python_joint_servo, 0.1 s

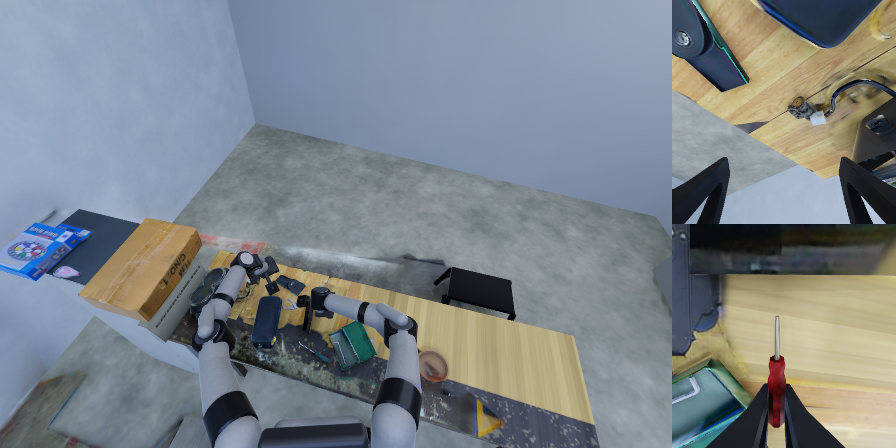R joints -63 13 -73 -82 10 66 -51, 471 -13 77, 3 -1 -100, 99 -17 3, 9. L joints -68 24 -55 -46 -53 -41 -56, 614 242 159, 29 17 -94, -51 86 0, 69. Camera -70 -44 1184, 68 -2 -73, -4 -100 -2
right.servo_j([-1.101, 0.234, -1.281, -1.427, 0.171, 1.151, -0.896])
right.gripper.move(0.009)
left.servo_j([-1.192, 0.426, -0.961, -0.799, -0.926, -0.710, -0.979])
left.gripper.move(0.069)

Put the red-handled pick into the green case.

right.servo_j([-1.106, 0.231, -1.281, -1.419, 0.177, 1.148, -0.922])
right.gripper.move(0.005)
left.gripper.move(0.070)
